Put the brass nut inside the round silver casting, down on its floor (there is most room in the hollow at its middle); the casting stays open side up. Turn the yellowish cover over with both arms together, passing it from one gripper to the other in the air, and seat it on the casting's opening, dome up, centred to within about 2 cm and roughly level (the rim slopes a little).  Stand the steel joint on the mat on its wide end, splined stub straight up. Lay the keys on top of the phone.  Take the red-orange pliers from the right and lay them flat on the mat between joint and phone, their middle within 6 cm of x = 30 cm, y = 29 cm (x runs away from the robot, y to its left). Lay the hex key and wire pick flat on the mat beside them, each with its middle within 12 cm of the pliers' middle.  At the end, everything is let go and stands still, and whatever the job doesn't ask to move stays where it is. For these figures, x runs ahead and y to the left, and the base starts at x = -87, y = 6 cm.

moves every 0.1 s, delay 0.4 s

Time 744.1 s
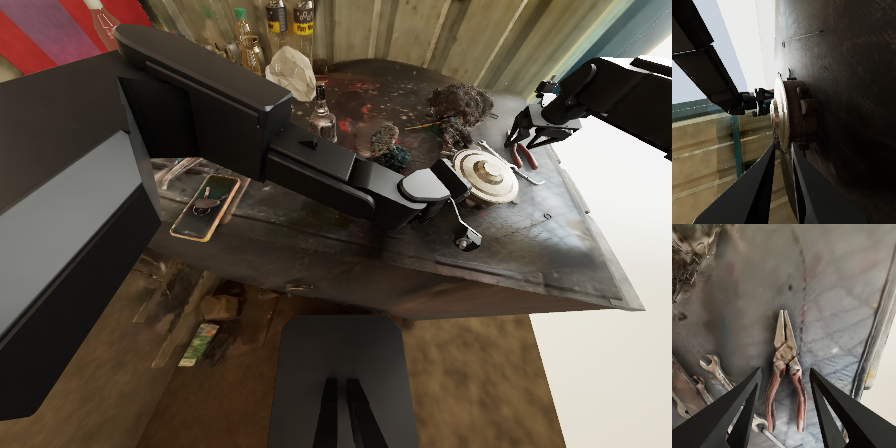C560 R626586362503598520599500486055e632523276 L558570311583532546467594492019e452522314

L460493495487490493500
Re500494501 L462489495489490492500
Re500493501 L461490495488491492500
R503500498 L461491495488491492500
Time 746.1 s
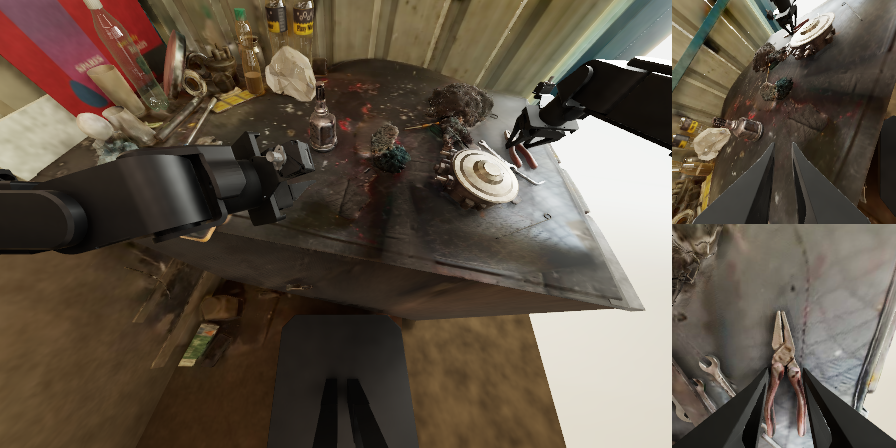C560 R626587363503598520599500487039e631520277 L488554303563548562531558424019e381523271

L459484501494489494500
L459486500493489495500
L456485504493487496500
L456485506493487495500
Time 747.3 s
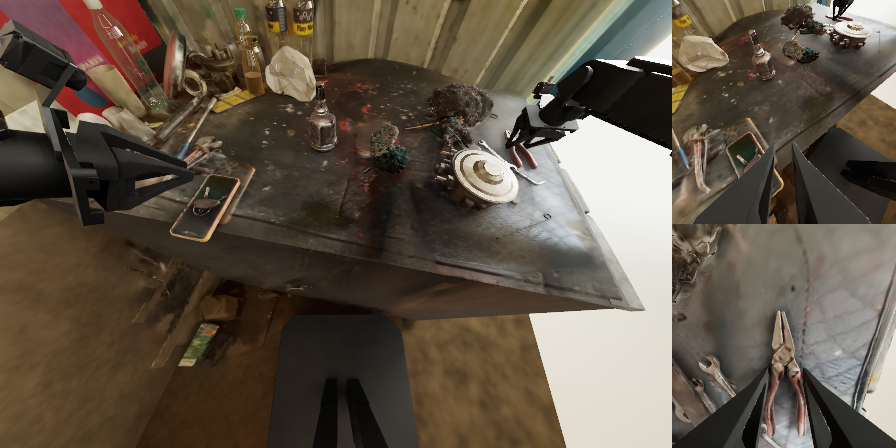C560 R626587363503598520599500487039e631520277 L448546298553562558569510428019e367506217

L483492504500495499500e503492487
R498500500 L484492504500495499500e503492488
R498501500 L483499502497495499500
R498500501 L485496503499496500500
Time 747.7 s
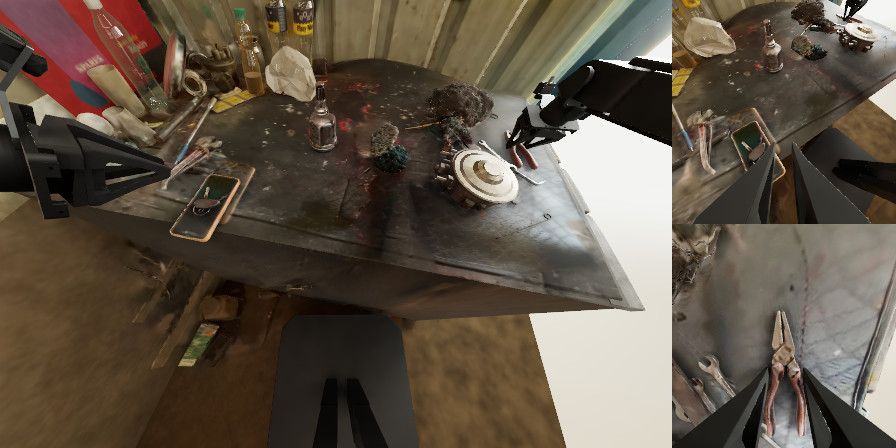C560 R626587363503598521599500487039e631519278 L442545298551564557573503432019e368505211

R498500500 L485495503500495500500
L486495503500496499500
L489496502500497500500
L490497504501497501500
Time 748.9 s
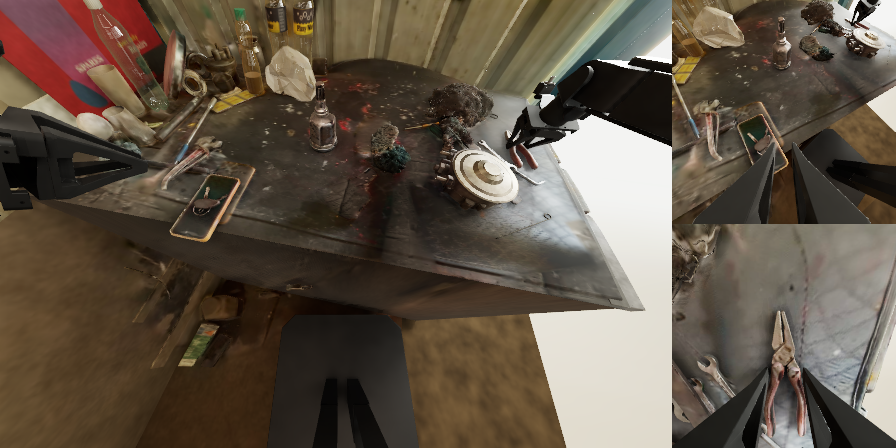C560 R626587363503598520599500487039e631519278 L437543298549565558577499436019e369503207

hold
R500495501
R500491501
R498472501
R497455501
R490445501
R485445498
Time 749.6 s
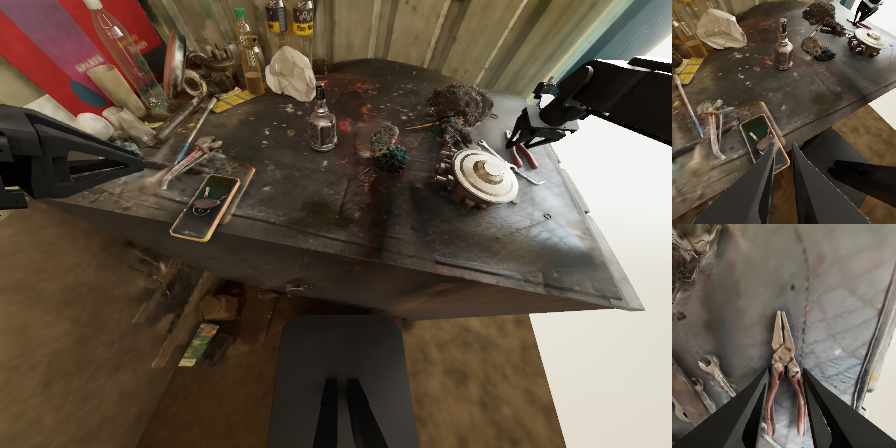C560 R625586362503598520599500487039e631517277 L436543298549565559577500436019e369503206

R474462496502498500490
R467475495502495500490
R471486494501495500490
R469490495502494500490
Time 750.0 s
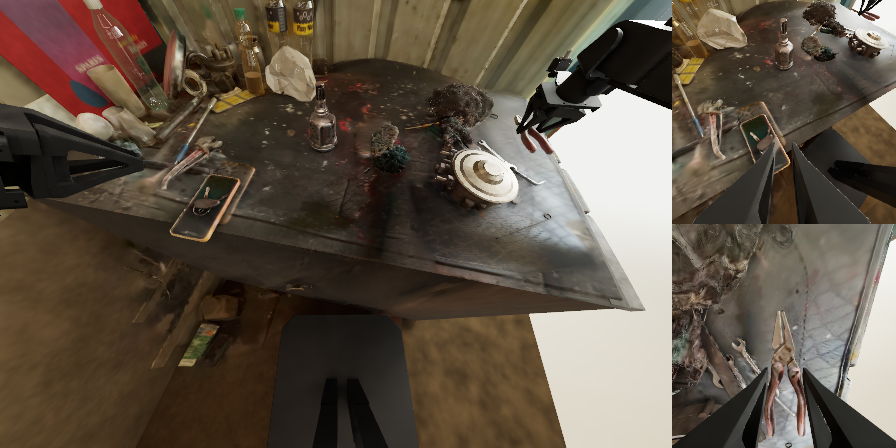C560 R621570361503598518599500486039e632512276 L436543298549565559577500436019e369503206

R467492496502494500490e496489503
R463494495502493500490e495488505
R463494494501493499490
R459499493501492499490
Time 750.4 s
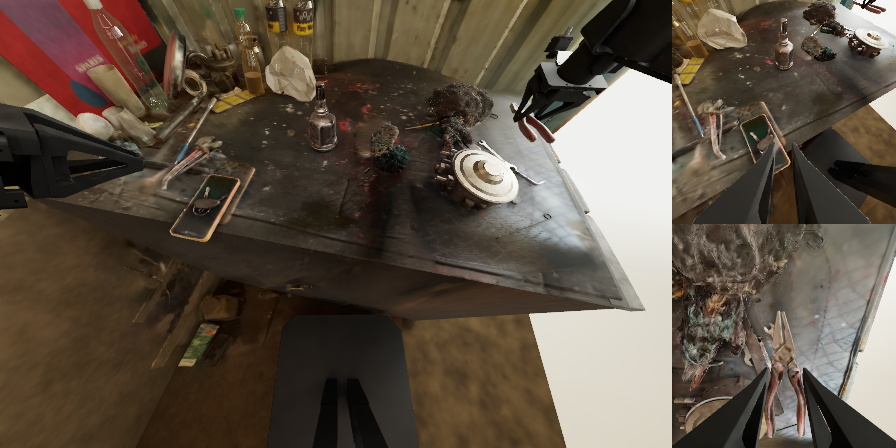C560 R608564358501598519600501492039e632508276 L436543298549565559577500436019e369503206

R459497494501492499490
R459497494501492500490
R460497494501493500490
R461497494501493500490e487489513
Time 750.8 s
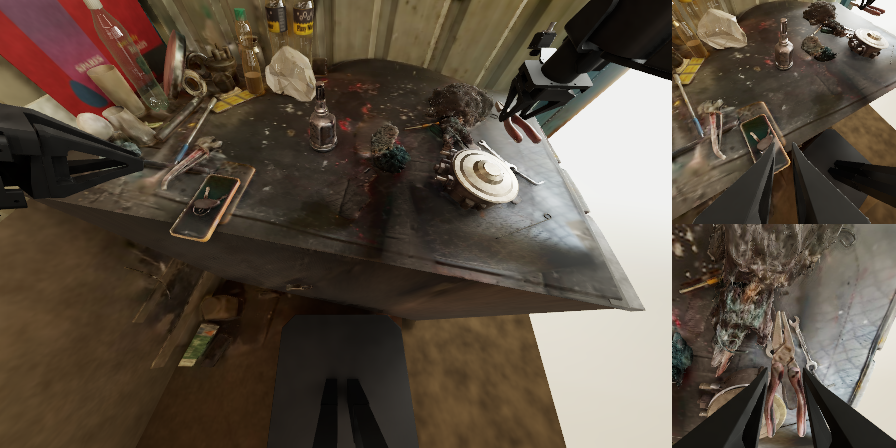C560 R596563355500598520600501499039e630507277 L436543298549565559577500436019e369503206

R459497494501492500490e486487514
R461495494501493498490
R461497494501493500490
R460497494501492500490
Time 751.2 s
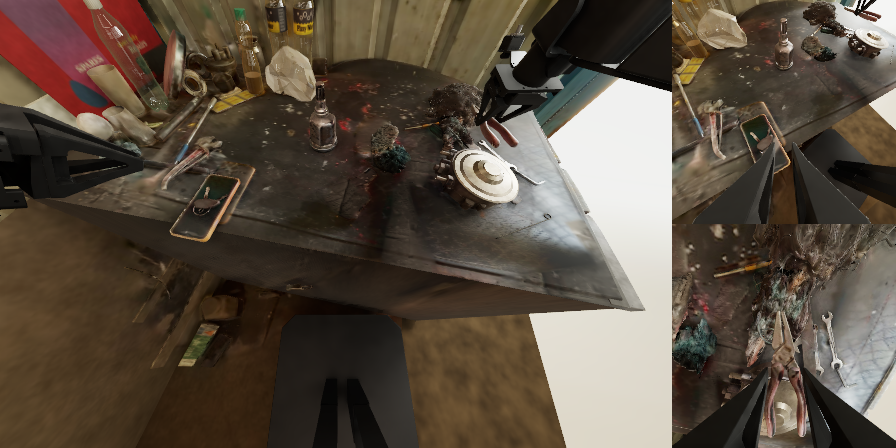C560 R581564352497598520600502507039e627506281 L436543298549565559577500436019e369503206

R461497494501493500490
R460497494501493500490
R459496494501493501490e480492516
R459496494502493501490e479491516
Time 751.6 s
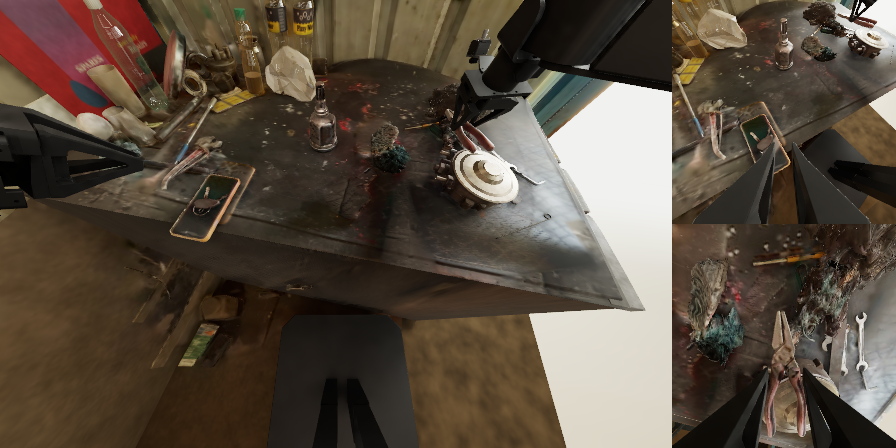C560 R568564349497598518599500516039e621503287 L436543298549565559577500436019e369503206

R462494495502493499490
R462497494501493500490
R461498493501493500490
R461499493501493500490
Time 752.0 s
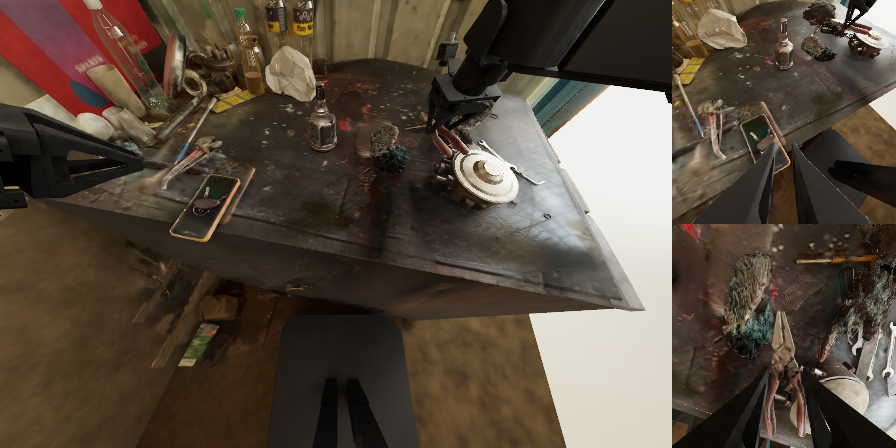C560 R551563345494598519597501525039e613502294 L436543298549565559577500436019e369503206

R460500493500493500490
R460500493500493501490
R461499493500494501490
R460498493500494501490
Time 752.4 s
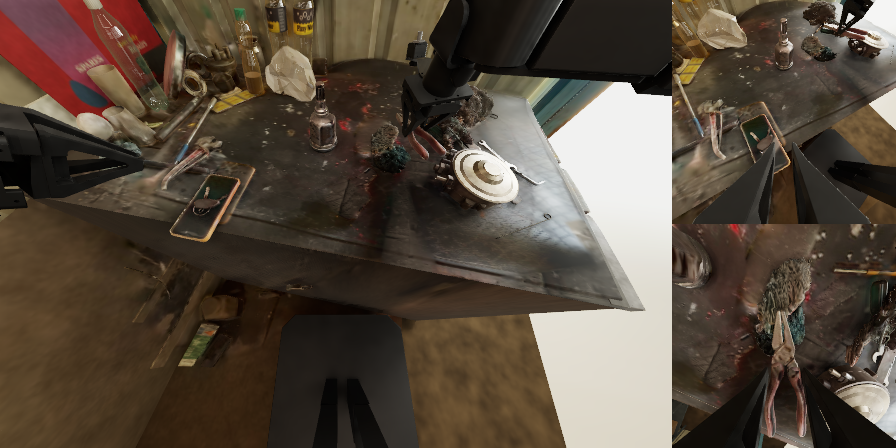C560 R539563343494598519595499532039e606500299 L436543298549565559577500436019e369503206

R459498493501493501490
R459498494501494501490
R461498495500495502490
R460498495500495502490
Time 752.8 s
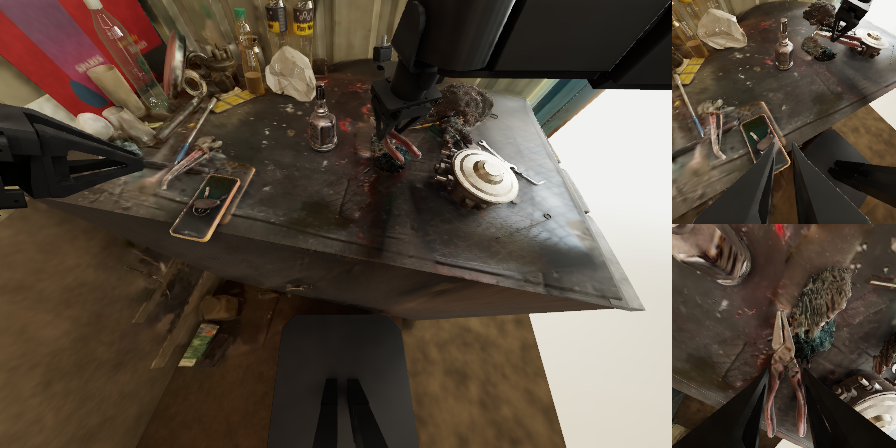C560 R525563340493598518591499541039e595500304 L436543298549565559577500436019e369503206

R461499498500496502490e467497509
R461502499500496501490e466499508
R463505499501496500490
R465505501502497501490
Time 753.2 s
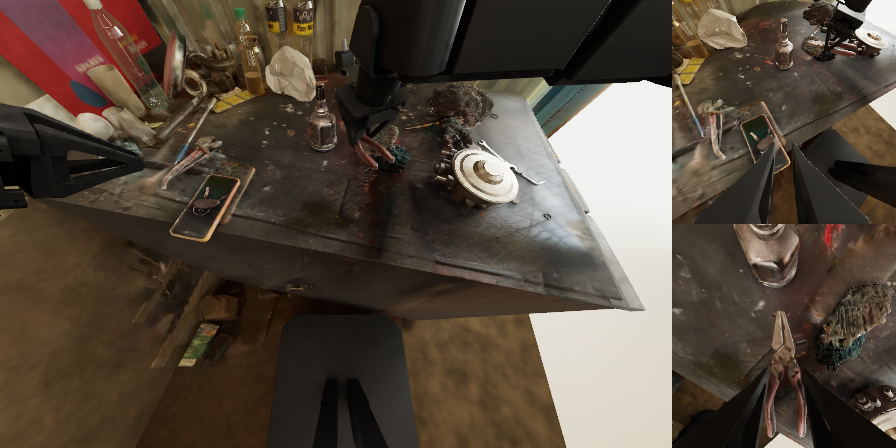C560 R510562335491598518587499550039e584500309 L436543298549565559577500436019e369503206

R467512499500497501490
R467518500500497500490
R467520500500498500490
R467520499500498500490
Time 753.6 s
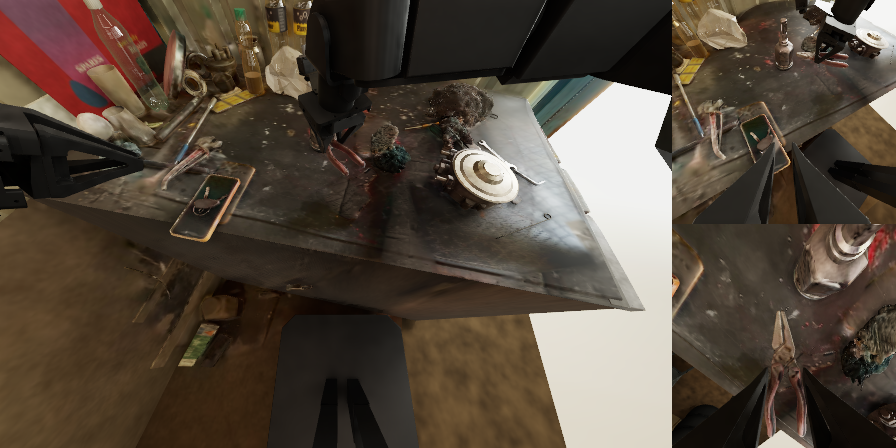C560 R495563332489598517582500557039e571500312 L436543298549565559577500436019e369503206

R467520500500498501490
R469520501501498501490
R481513503
R488513504
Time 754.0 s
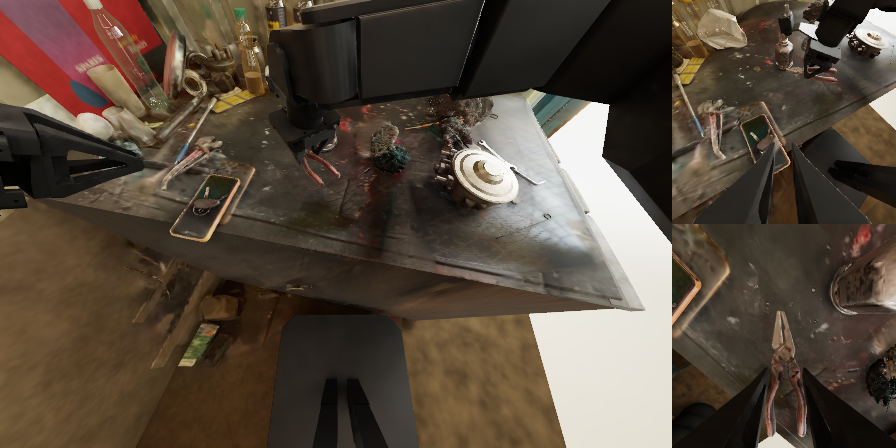C560 R482570329488598516579500562039e560504313 L436543298549565559577500436019e369503206

R490516506
R489517505500501500490
R489517501
R491512504e492516500
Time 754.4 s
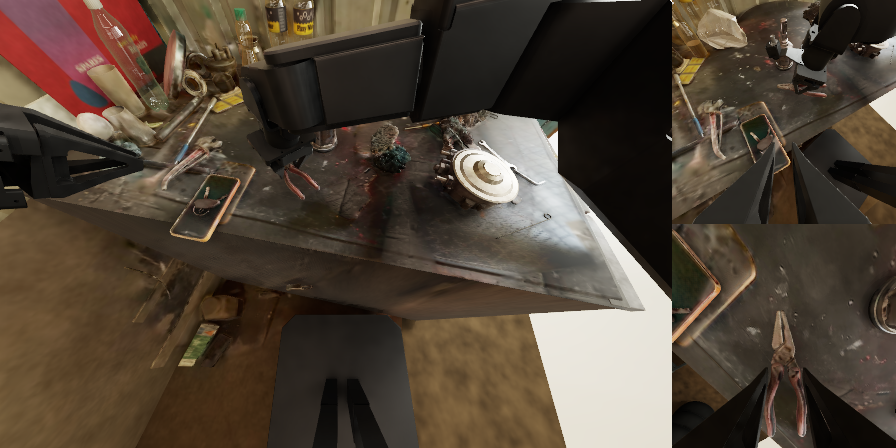C560 R474576327486598515576501565039e551509314 L436543298549565559577500436019e369503206

R494507506e495513500
R496508504
R496507504
R496508505
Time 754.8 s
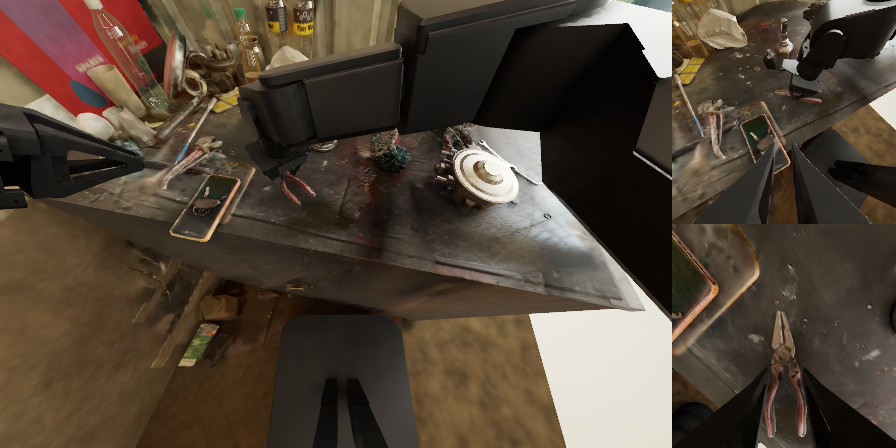C560 R471581327487598516576499565039e549513314 L436543298549565559577500436019e369503206

R497508505
R497507505
R498507505
R497504505
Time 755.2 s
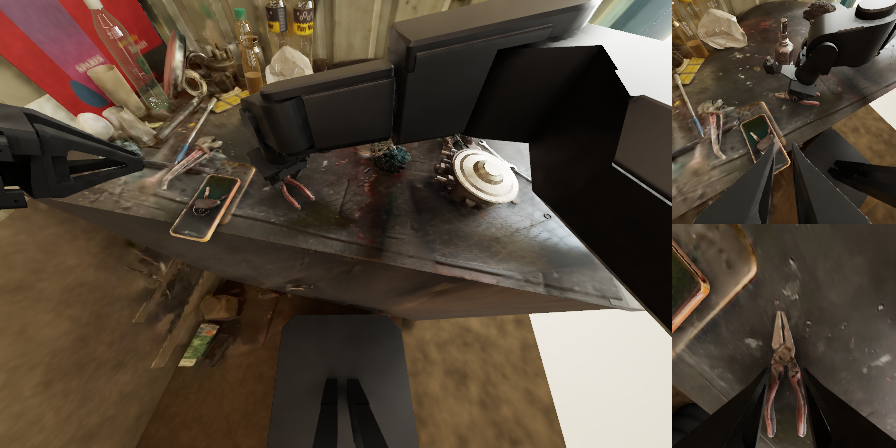C560 R471584327487598515576500565039e548516314 L436543298549565559577500436019e369503206

R498503505
R498502505
R498502505
R498502505
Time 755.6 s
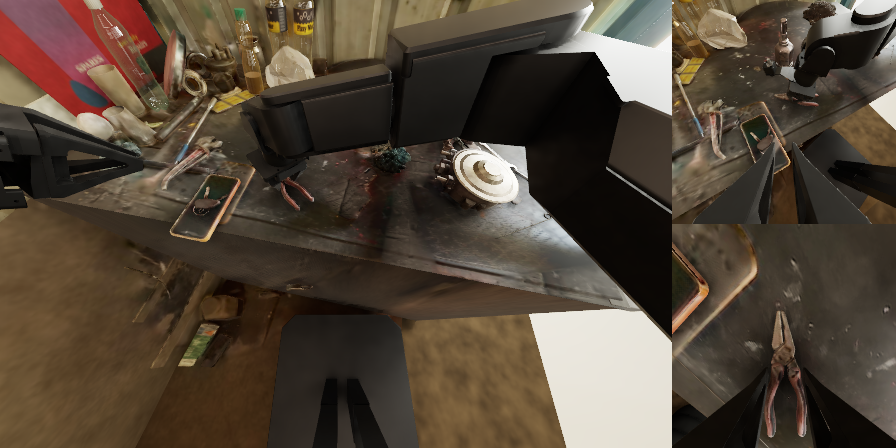C560 R470585327487598515576501565039e548517314 L436543298549565559577500436019e369503206

R498502505
R498501503
R498500502
hold
hold
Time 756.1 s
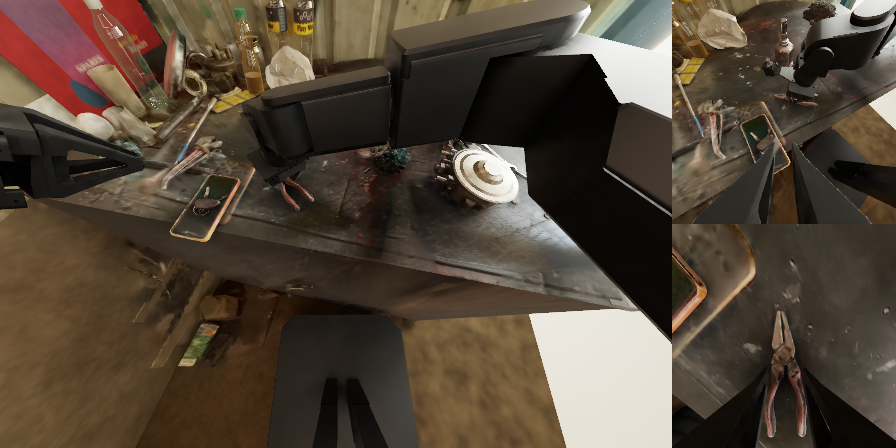C560 R470586328487598515577500564039e547517314 L436543298549565559577500436019e369503206

hold
hold
R500500500500500500516
R500500500500500500516
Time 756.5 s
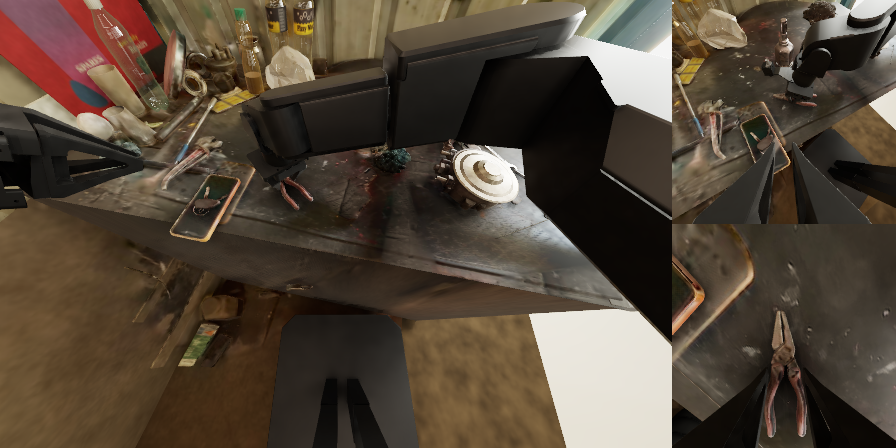C560 R470586328487598515577500564039e547518314 L436543298549565559577500436019e369503206

R500500500500500500515
hold
hold
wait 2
R500496500
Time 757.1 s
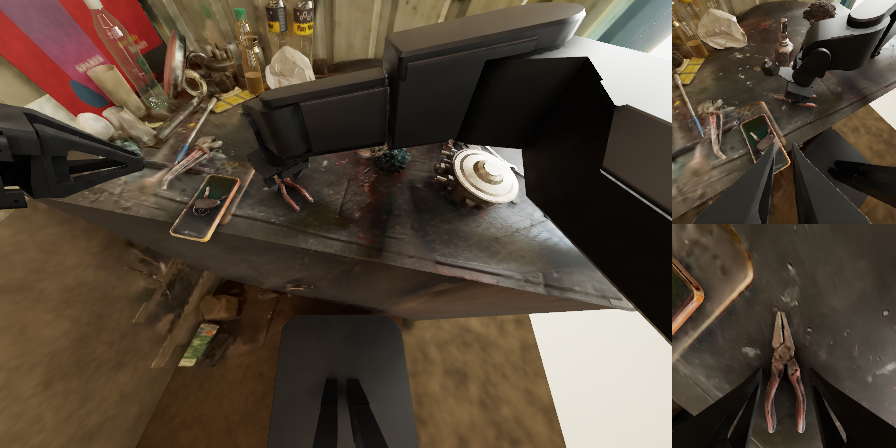C560 R470586328487598516577500564053e547517314 L436543298549565559577500436019e369503206

R500492500
R508477500
R516464500
R529455501
R543459503
R550466500
R549467498
R544476498500499500470
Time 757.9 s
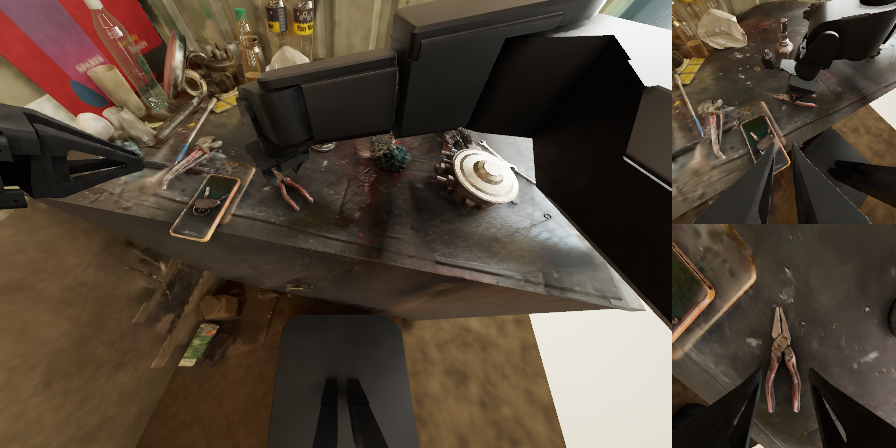C560 R474576328487598516577499564053e553511314 L436543298549565559577500436019e369503206

R542486498499500500470
R537493496498500499481
R538495496
R540496498499500499500
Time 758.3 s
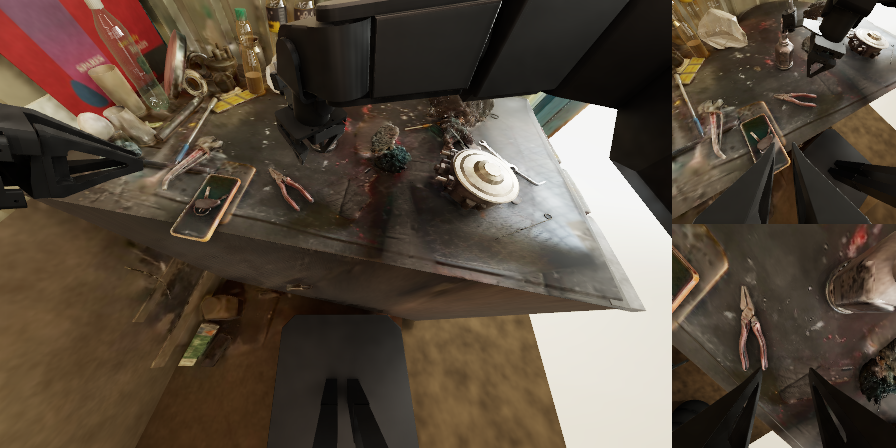C560 R492565330488598516578499563042e570503312 L436543298549565559577500436019e369503206

R542498498
R542498498498501499500e535488484
R542498497498501498500e533486483
R542498499500502497500
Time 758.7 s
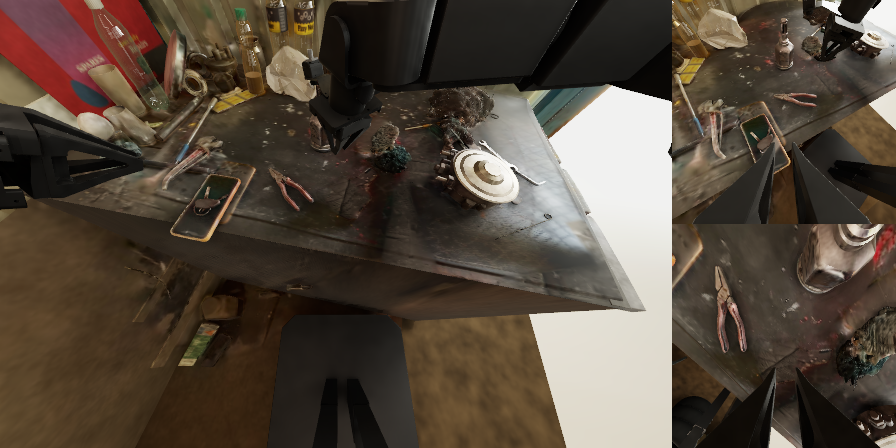C560 R506563331488598514578500563021e583500309 L436543298549565559577500436019e369503206

R541499499499502498500
R542501497
R542499499499501499500
R543499498498502498500
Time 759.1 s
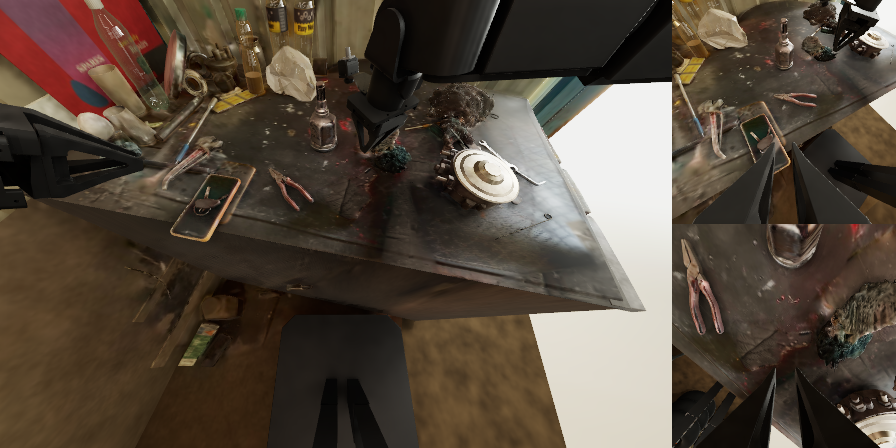C560 R520563332489599512580501561021e596498303 L436543298549565559577500436019e369503206

R542499498498502498500e527489477
R541499499e526488477
R542498499499503498500
R542500499498503498500
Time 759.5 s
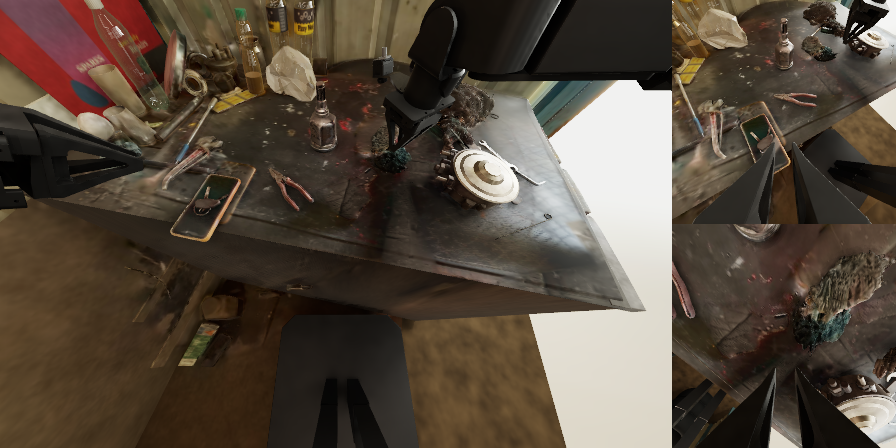C560 R535563332491599510580502560021e608497296 L436543298549565559577500436019e369503206

R541500500498503499500
R543499503499504499500
R545498504500504499500
R544499503499504499500e519493476
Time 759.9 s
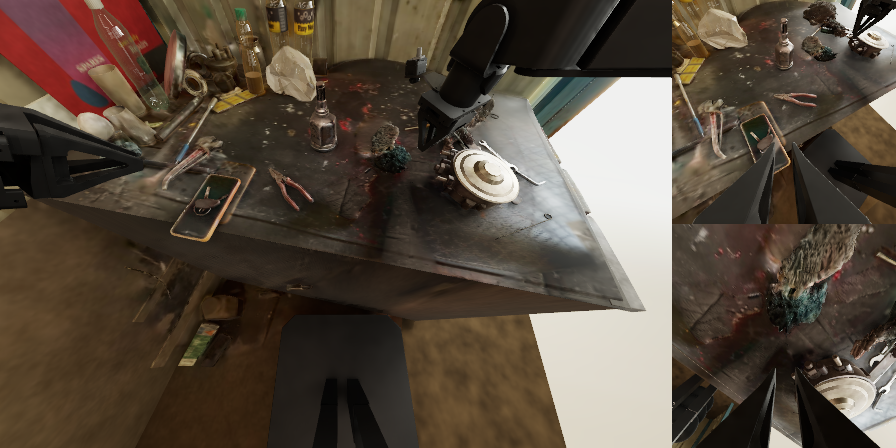C560 R549563331493599507580501560021e617495289 L436543298549565559577500436019e369503206

R544499503499505498500e516492477
R544498504499505498500
R543499502498504499500
R545500502499505499500
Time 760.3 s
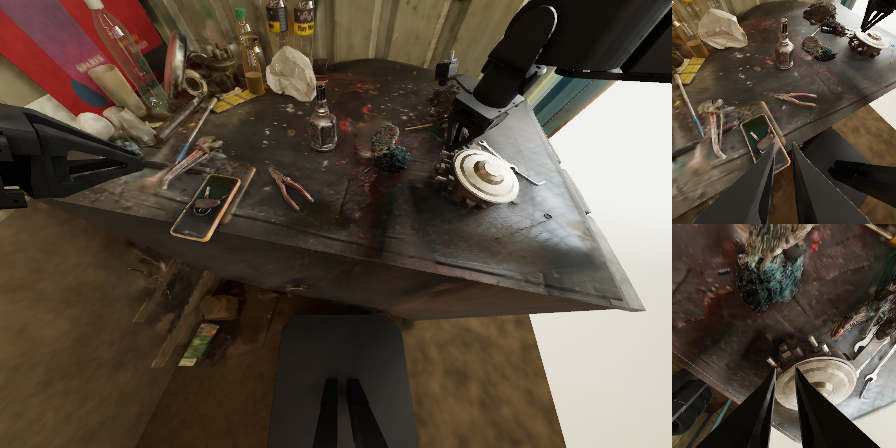C560 R564564332494600506581501559021e625495281 L436543298549565559577500436019e369503206

R545498503499505499500
R544498502499504499500
R544499504499504499500
R545499502499505499500e509498483
